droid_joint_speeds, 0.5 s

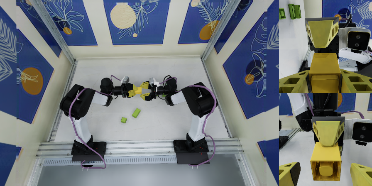R joints 22 112 42 69 -70 3, 310 -14 158, -1 100 0, 100 1 -6, 62. L joints -21 112 43 69 70 -91, 313 14 162, -2 -100 -1, 2 -1 100, 31. Camera -113 -5 851, 51 0 -86, -2 -100 -1

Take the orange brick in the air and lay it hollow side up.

[0.00, 0.00, -0.01, 0.01, 0.01, 0.01, 0.74, 0.00, -0.01, 0.00, -0.01, 0.00, 0.00, 0.74]
